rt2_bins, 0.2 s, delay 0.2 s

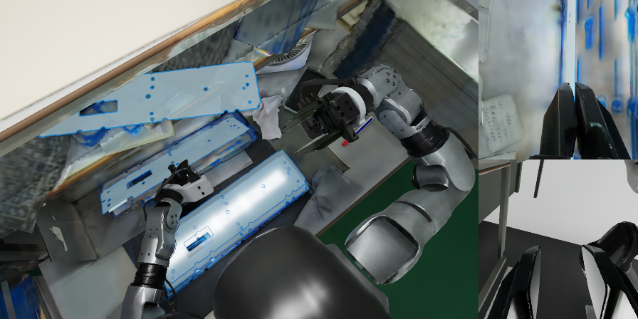R 188 -136 370, 6 100 8, -96 7 -25, 31. L 369 -5 70, 59 -66 -46, -58 4 -81, 2. Camera 118 19 718, 26 -20 -94, -62 -79 0

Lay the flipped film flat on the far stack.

0 128 128 128 128 128 128 159 128 128 128 127 127 128 210
